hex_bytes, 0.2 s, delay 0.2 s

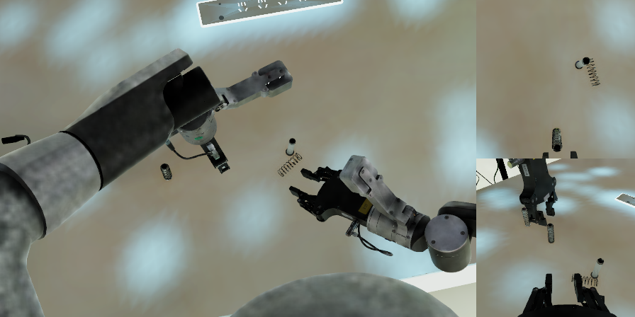R 112 978 295, -76 43 50, 55 0 84, 30. L -42 990 359, 13 99 7, 50 0 -87, 29. Camera 1079, 0 94 33, 100 0 0

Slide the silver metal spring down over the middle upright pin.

7FB8087FA7F67FC8018E271F7AD6E283090F78C92E
